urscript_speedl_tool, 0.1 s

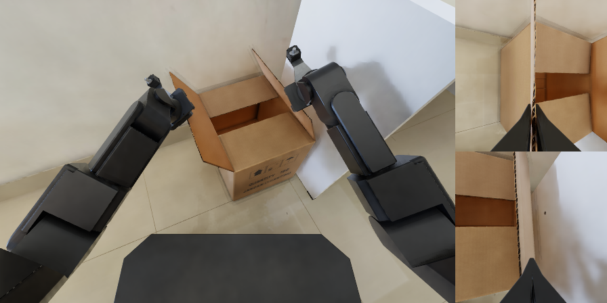R 202 410 421, 9 78 62, 89 -35 31, 0. L -115 464 402, 30 77 57, 77 -54 33, 5. Base. Camera 863, 0 87 50, 100 0 0

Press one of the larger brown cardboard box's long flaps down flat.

speedl(in_tool([-0.211, -0.165, 0.178, 0.46, -0.30, 0.58]), a=5) # right
rq_move(255) # right
speedl(in_tool([0.000, 0.000, 0.000, 0.00, 0.00, 0.00]), a=5) # left
rq_move(254) # left
set_base([0.000, 0.000, 0.00])
